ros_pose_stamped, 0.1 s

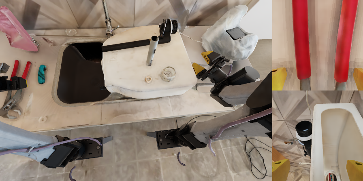R 339 -362 137, 88 48 -4, -4 0 -100, 70. L 326 556 20, 28 1 -96, 9 -100 2, 85. Camera 53 -1 555, 34 -9 -93, -11 -99 6
right_pose: {position: {x: 0.3393, y: -0.3623, z: 0.1369}, orientation: {x: -0.615, y: 0.374, z: -0.347, w: 0.601}}
right_gripper: {position: 0.0701}
left_pose: {position: {x: 0.3258, y: 0.5564, z: 0.0198}, orientation: {x: 0.989, y: 0.044, z: 0.144, w: 0.001}}
left_gripper: {position: 0.0849}

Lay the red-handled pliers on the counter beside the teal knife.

right_pose: {position: {x: 0.3392, y: -0.3623, z: 0.1372}, orientation: {x: -0.615, y: 0.375, z: -0.348, w: 0.600}}
right_gripper: {position: 0.0704}
left_pose: {position: {x: 0.3244, y: 0.5560, z: 0.0397}, orientation: {x: 0.990, y: 0.046, z: 0.134, w: -0.002}}
left_gripper: {position: 0.0860}
